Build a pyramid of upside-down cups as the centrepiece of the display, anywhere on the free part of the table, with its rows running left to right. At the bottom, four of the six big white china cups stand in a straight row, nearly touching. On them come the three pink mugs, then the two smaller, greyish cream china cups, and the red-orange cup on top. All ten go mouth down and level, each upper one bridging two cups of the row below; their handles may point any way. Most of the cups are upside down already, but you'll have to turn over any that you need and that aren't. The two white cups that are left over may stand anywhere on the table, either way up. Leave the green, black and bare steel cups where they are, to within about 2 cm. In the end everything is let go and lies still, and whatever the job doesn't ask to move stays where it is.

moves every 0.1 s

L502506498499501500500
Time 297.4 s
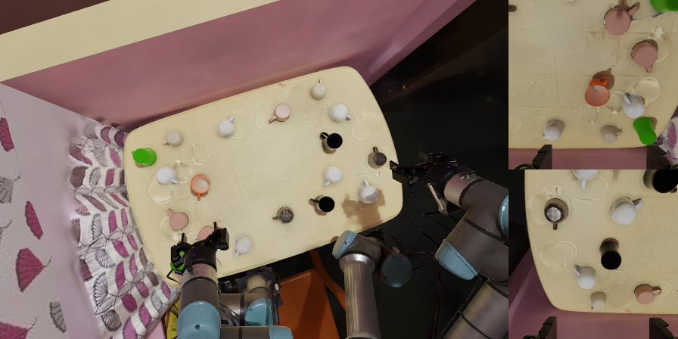C588 R611691266482588544406497467088 L466691217484589542405498468087

L504512495
L510529489496504499500
L515544483494505498500
L522564475490508497500
L527579469488510496500
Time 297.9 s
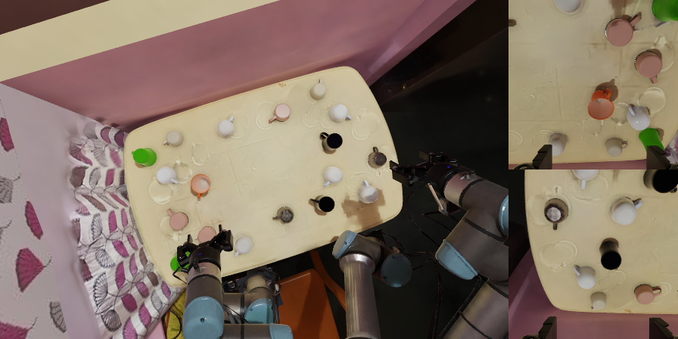C588 R611691266482588544406497467088 L469701213486591539404498472087

L531589465486512496500
L533595462485512496500
L534598460484513496500
L534600460484512496500
L534600459484512497500
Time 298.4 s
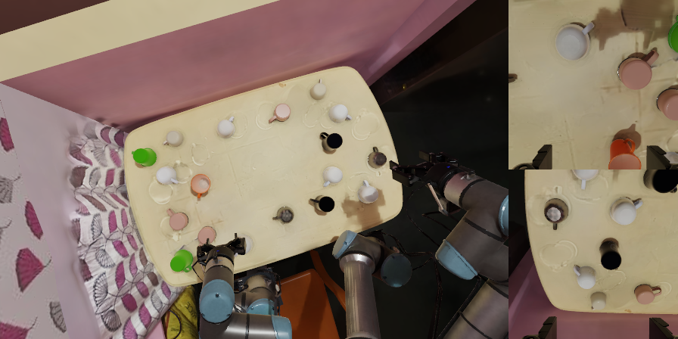C588 R611691266482588544406497467088 L479729202494597525401498485087

L534601459484512497500
L533598460484512498500
L532595461484512498500
L529584465485511498500
L525574469486510499500
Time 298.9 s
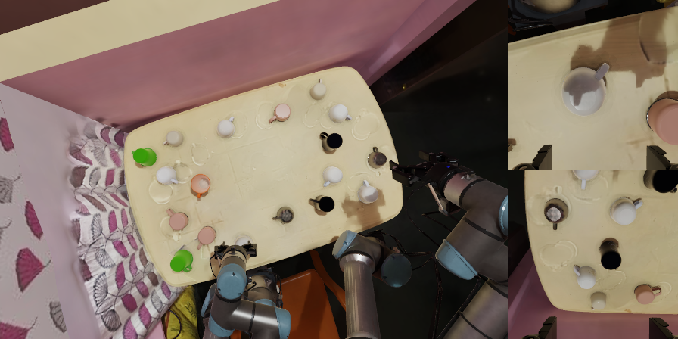C588 R611691266482588544406497467088 L489758191499600509400499497087

L519557476489507499500
L514543482491506499500
L509527488494503500500
L505516493497502500500
L503508496
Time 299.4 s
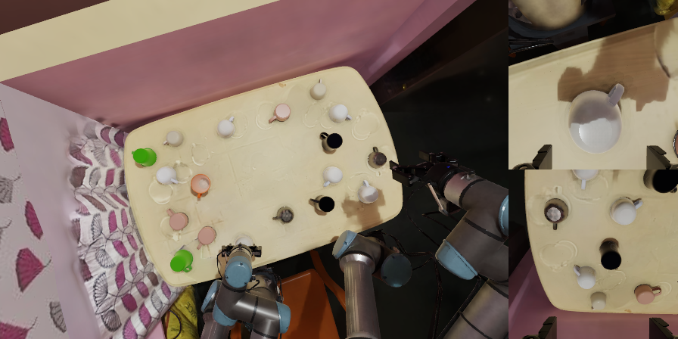C588 R611691266482588544406497467088 L493770186500600501400500503087

L501504498
L501502499
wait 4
L500504498
L500509495
L500524494
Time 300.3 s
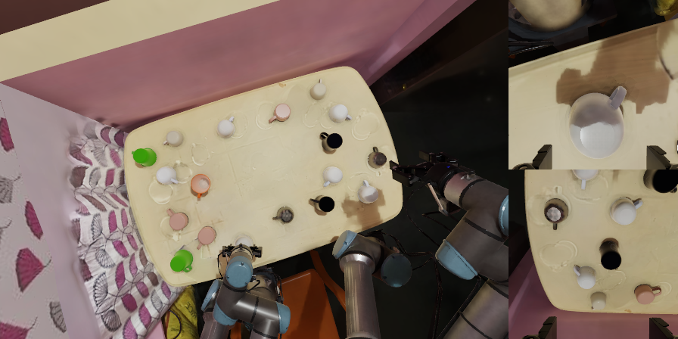C588 R611691266482588544406497467088 L493772185500600501400500503087

L500538493
L500546495
L500551496
L500543497
L500535498
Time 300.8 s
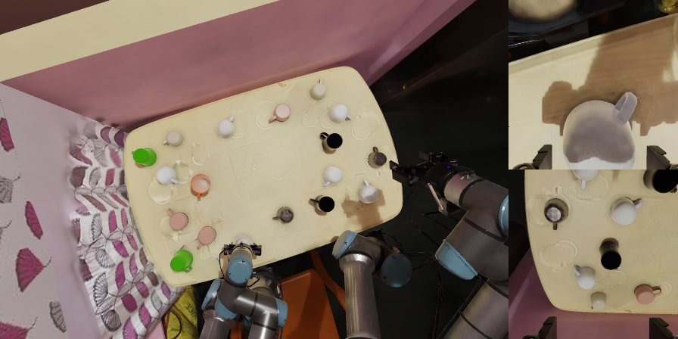C588 R611691266482588544406497467088 L493784184500600501400500503087

L500523498
L500514499
L500506499
L499501500
L499498500499500500460
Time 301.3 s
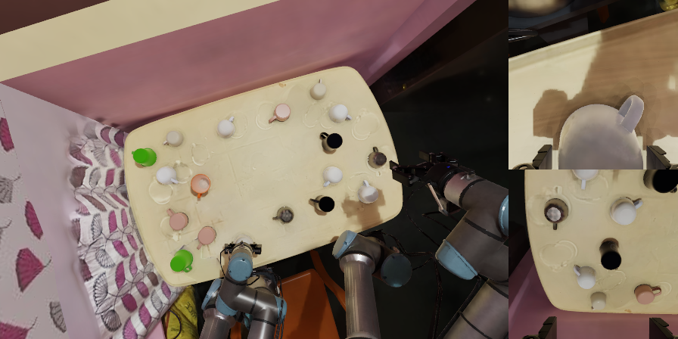C588 R611691266482588544406497467088 L493789183500600501400500503087

L499496500499500500460
L500496500499500500460
L500496500
L500490501500500500469
L500483502500500500469
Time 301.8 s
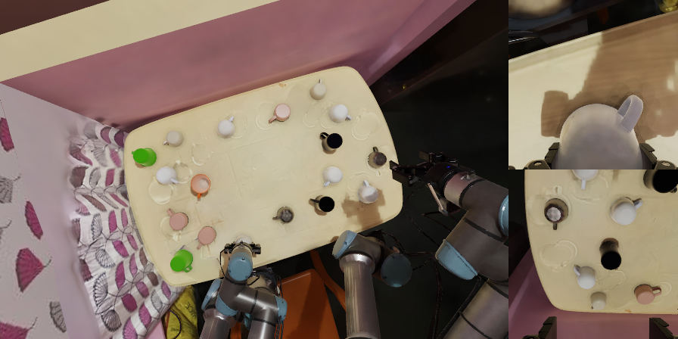C588 R611691266482588544406497467088 L493787183500600500400500503073

L504476520500494500469
L507470538500488500490
L511473565500466500490
L514478585500445500490
L517485601500427500490
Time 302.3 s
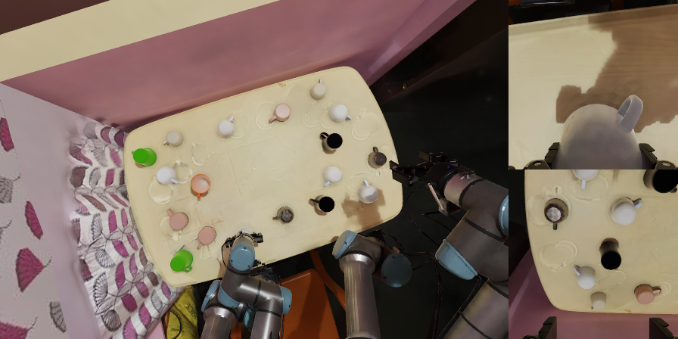C588 R611691266482588544406497467088 L496780196500600500402500479073

L518490609500415500490
L519496612500414500490
L519500612500417500490
L516510597500438500490
L513519583500458500490
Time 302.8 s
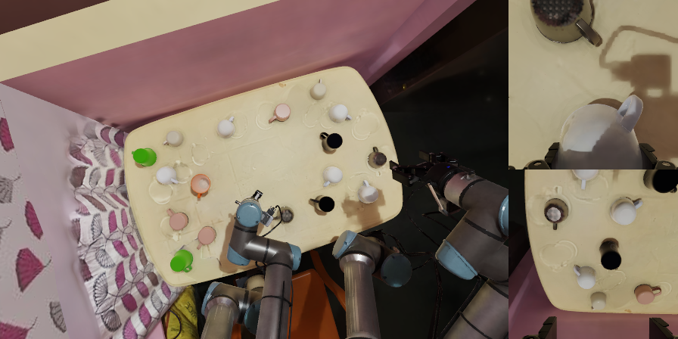C588 R611691266482588544406497467088 L501778228500600500448500414073

L509524557500476500490
L505526536500488500490
L503520520500494500490
L501514510
L500508505
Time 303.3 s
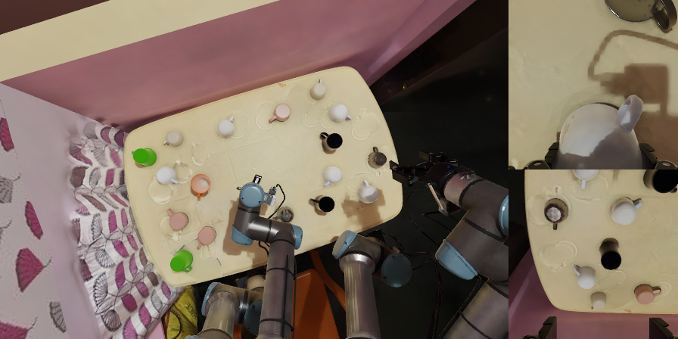C588 R611691266482588544406497467088 L503784239500600500462500407073

L500504503
L499502502
hold
hold
hold
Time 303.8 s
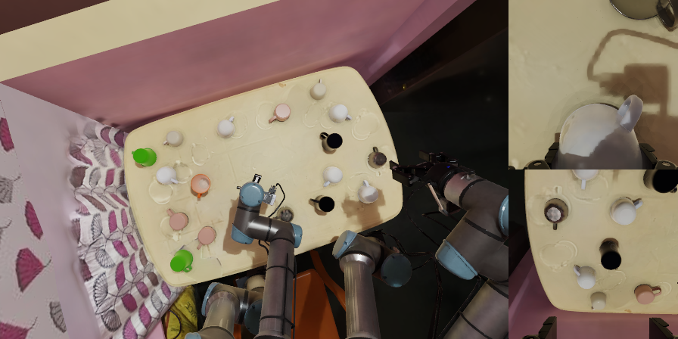C588 R611691266482588544406497467088 L503785240500600500463500407073

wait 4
R501506498499501500500 L498503500
R502511496498502500500 L496506501
R506529490495505500500 L496508501
R509544484493508500500 L497508501
R513564477489512500500 L498507500
R517579471486514500500 L499506500
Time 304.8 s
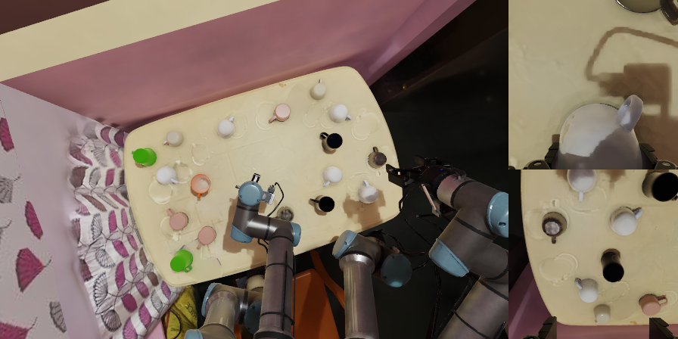C588 R613701262485590540404495473088 L502787240500600500463500407073

R519590468484517500500 L499504499500500500515
R520596465483518500500 L499502499500500500515
R520599464482518499500 L500494499500500500515
R521601463482518499500 L500486499500500500515
R521601462482518498500 L496465500500500500511
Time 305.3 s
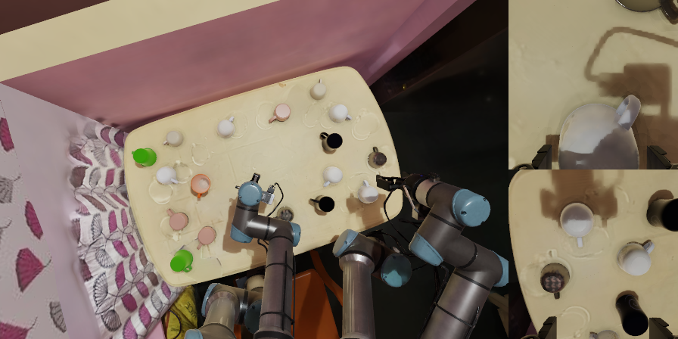C588 R619729253491596525401493492088 L502786240500600500463500407087

R521602462482518498500 L492445501
R520599463483518497500 L468439506
R519596464483518497500 L444438510
R517585468484516496500 L420451515
R515574472486515496500 L403464518
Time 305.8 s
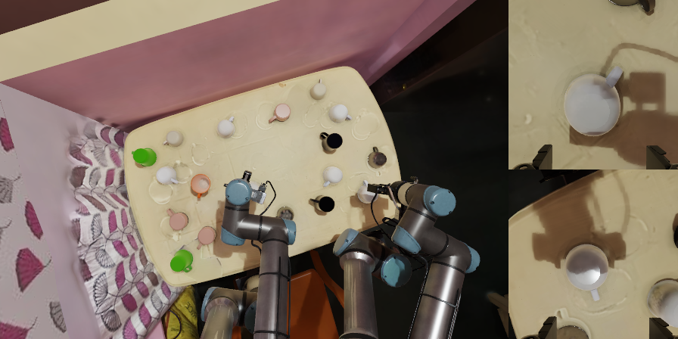C588 R625758242497600509401496511088 L490770243500600500463500407087

R511556478489512497500 L393477520
R508542483491509498500 L387487520
R505527489494506499500 L384493521
R503516494496503499500 L382496521
R501509497 L382497521
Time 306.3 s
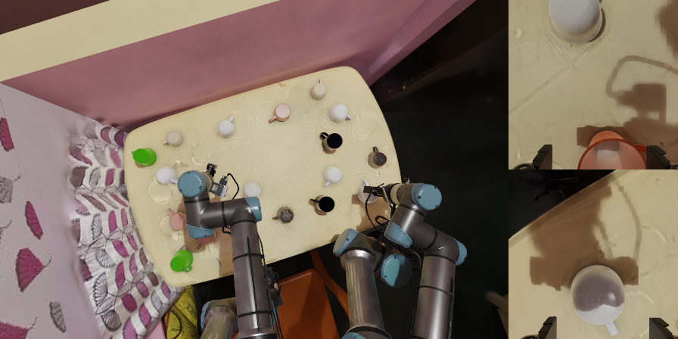C588 R628770237500600500402500520088 L457766249500600500463500407087

R501504498 L382498520
R500502499 L384500520
L386503520
L399509517
L411514515
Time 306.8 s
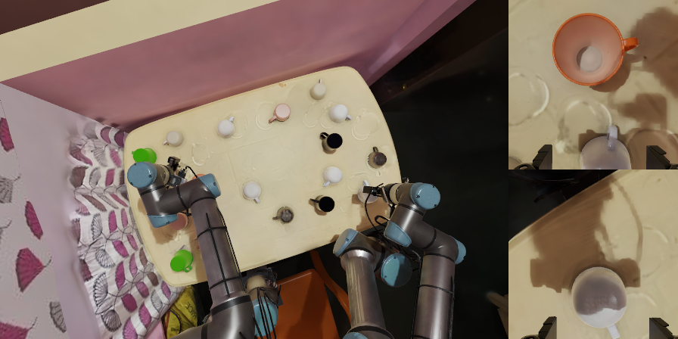C588 R628771237500600500402500521088 L423766255500600500463500407087

L435517511
L455519507
L474515504
L486510502
L493506502
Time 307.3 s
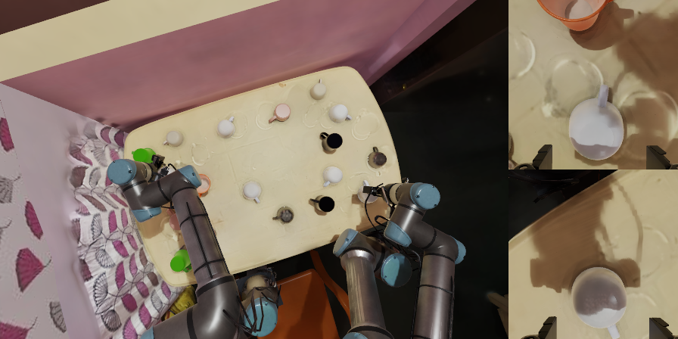C588 R628771237500600500402500521088 L410771257500600500463500407087

L497503501
hold
hold
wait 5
R500505497
R500509494
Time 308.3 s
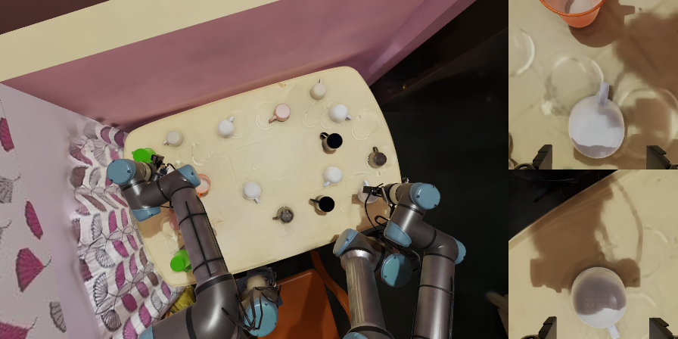C588 R628771237500600500402500520088 L409771258500600500463500407087

R499524493
R499538493
R500546494
R500551496
R500544497
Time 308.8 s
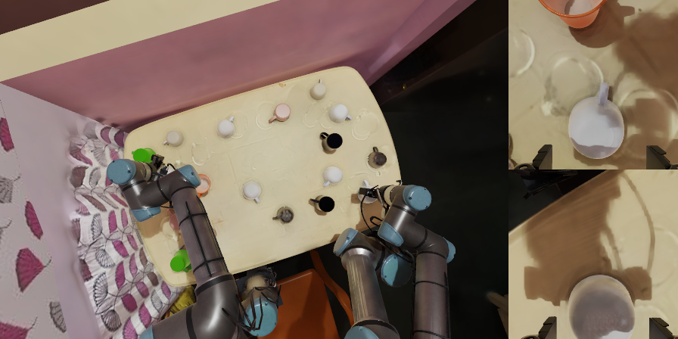C588 R628781235500600500402500520088 L409771258500600500463500407087

R500536498
R499524499
R499514499
R500506499
R500501499
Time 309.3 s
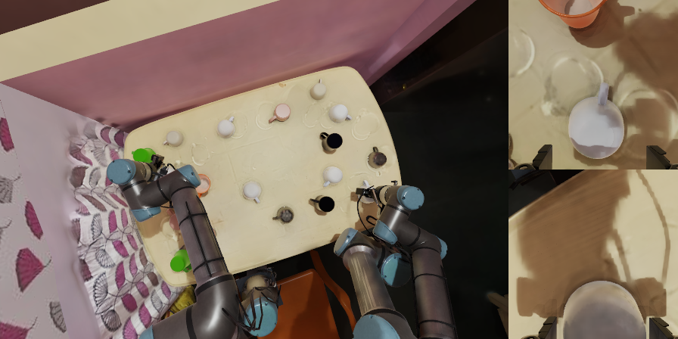C588 R628788235500600500402500520088 L409771258500600500463500407087

R500498500501500500460
R500497500501500500460
R500496500500500500460
R500497500
R500490500500500500468
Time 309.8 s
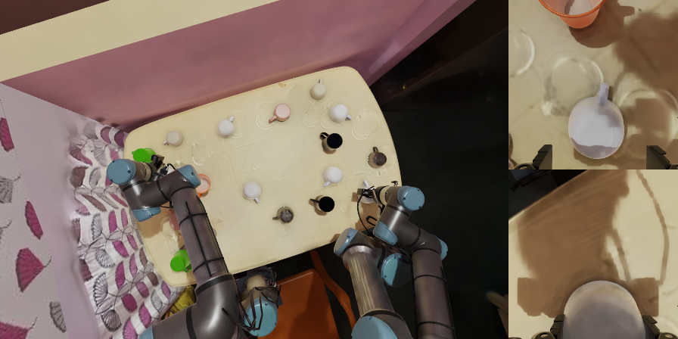C588 R628788235500600500402500520073 L409771258500600500463500407087

R500483500500500500470
R497463501500501500470
R494445501500501500470
R478428503500502500490
R463417504500504500490
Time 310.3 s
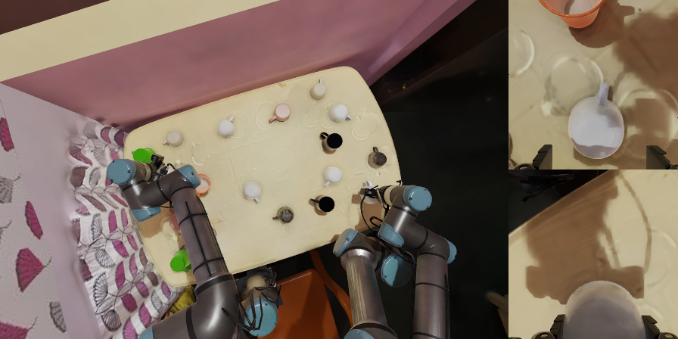C588 R626776235500600500402500521073 L409771258500600500463500407087

R439425506500506500490
R420436508500508500490
R404458509500510500490
R393476511500511500490
R387491511500512500490
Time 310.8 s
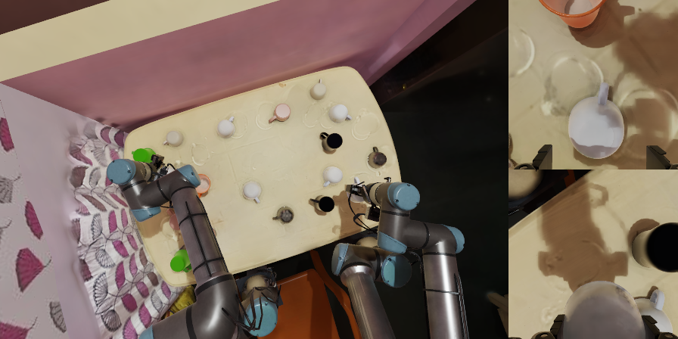C588 R603759238500600500404500530073 L409771258500600500463500407087

R384499512501512500490
R382504512501512500490
R381507512501512500490
R381508512500513500490
R381509512500513500490
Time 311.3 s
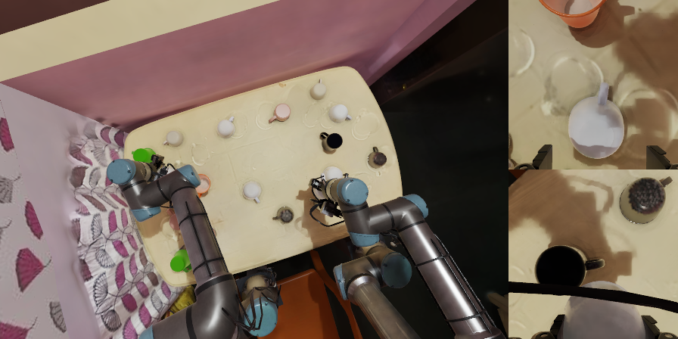C588 R568760242500600500409500541073 L409771258500600500463500407087

R382515512500512500490
R383521512500511500490
R393538511500509500490
R403552510500507500490
R427561507500505500490
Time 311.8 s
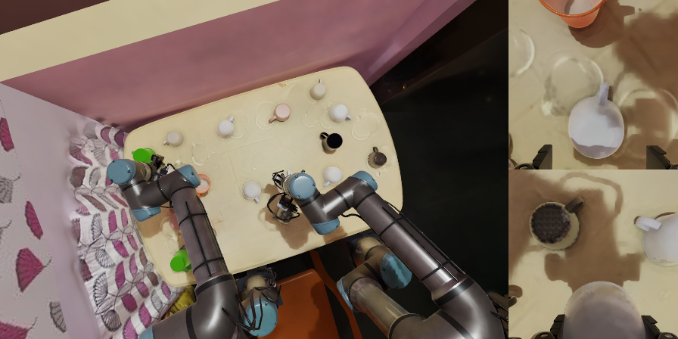C588 R535768246500600500414500551073 L409771258500600500463500407087

R448566505500503500490
R468557502
R482546501
R490531500
R496520499
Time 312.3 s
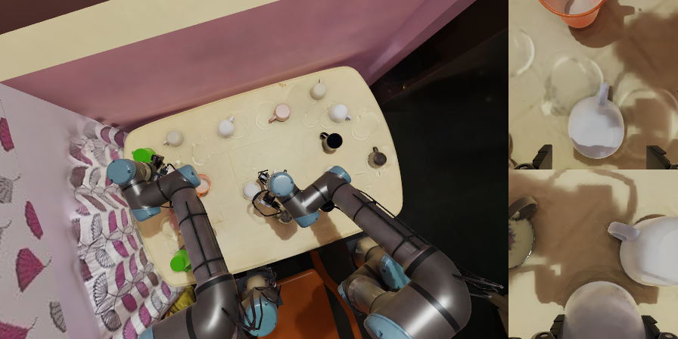C588 R525783247500600500415500553073 L409771258500600500463500407087

R498511499
R499506500
R499503500
R499502500
hold
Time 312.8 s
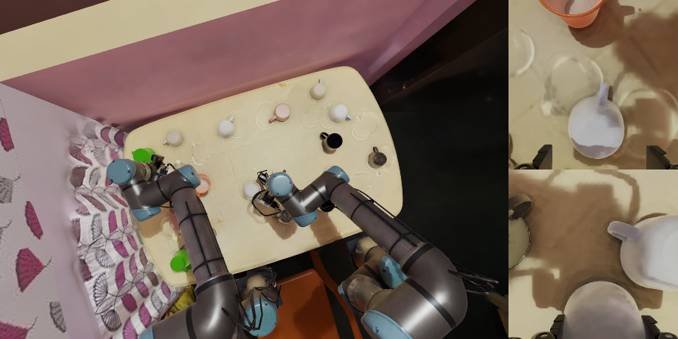C588 R525785247500600500415500553073 L409771258500600500463500407087

hold
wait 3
R497503500 L502505500
R494506501 L505509499
R494508501 L506524499
R495508501 L506538498
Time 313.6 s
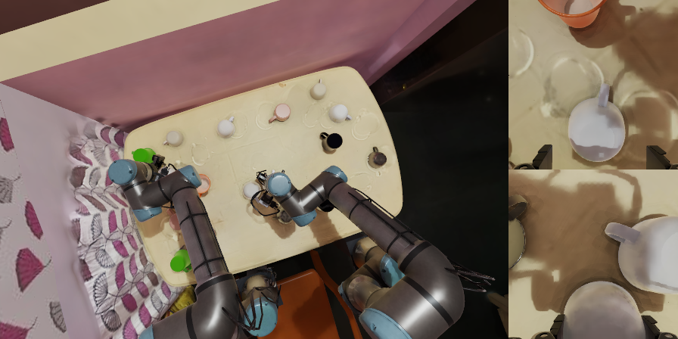C588 R524786247500600500415500553073 L410773258500600500463500407087

R497507501 L505546499
R498505500 L503551499
R499503500500500500515 L502544499
R500501500500500500515 L501536499
R500493500500500500515 L501524499
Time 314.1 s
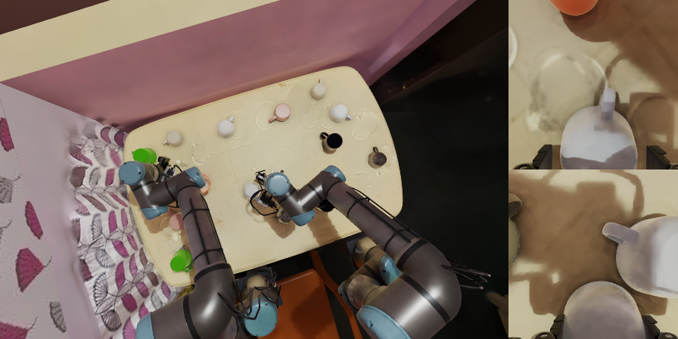C588 R523788247500600500415500553074 L411786257500600500463500407087

R500485500500500500515 L501514500
R502466500500500500513 L501506500
R504449500 L501501500
R520444502500502500500 L501499500500500500460
R535443504500504500500 L501497500500500500460
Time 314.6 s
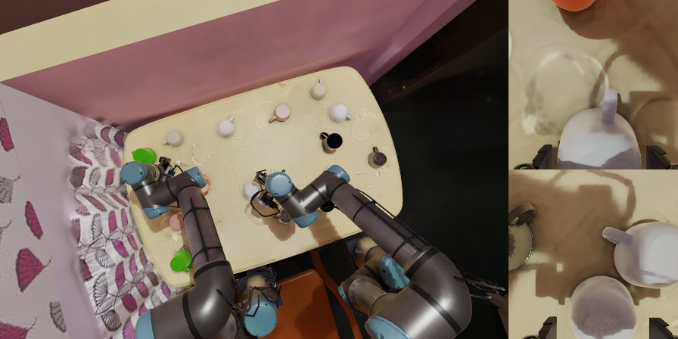C588 R524778247500600500415500553088 L411788257500600500463500407087

R553455507500509500500 L501497500500500500460
R565467508500513500500 L501496500
R575482509500518500500 L500490500500500500468
R579492509500522500500 L500483500500500500469
R582499509500525500500 L502464500500500500469
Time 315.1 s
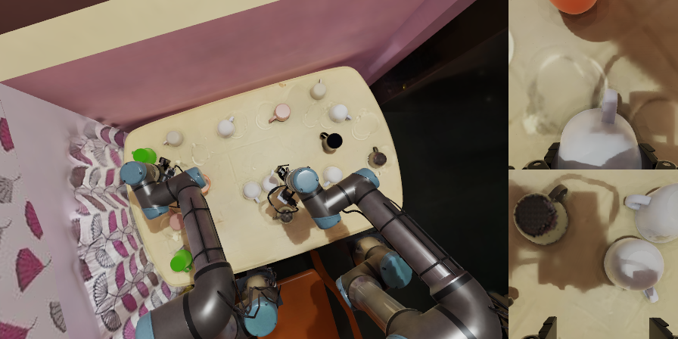C588 R543768250500600500424500565088 L411786257500600500463500407073

R583502509500526500500 L504447499
R583504509500527500500 L515428495
R583505509500528500500 L526414491
R583505509500528500500 L547417484
R583505509500528500500 L565425478
